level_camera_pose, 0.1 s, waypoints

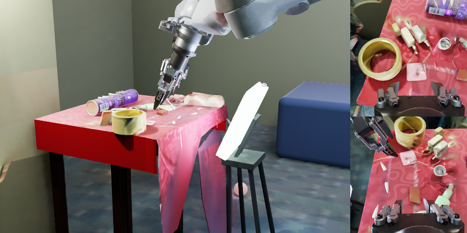R -23 276 1370, -25 85 -47, -88 0 47, 41. L -50 284 1216, -41 91 10, 24 0 97, 64. Camera 347, 0 26 97, 100 0 0
R494569593475585453412500547041 L488571554459591510524500597064

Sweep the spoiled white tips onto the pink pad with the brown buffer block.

R494571592474585453412500548040 L488573555458590511525500597064
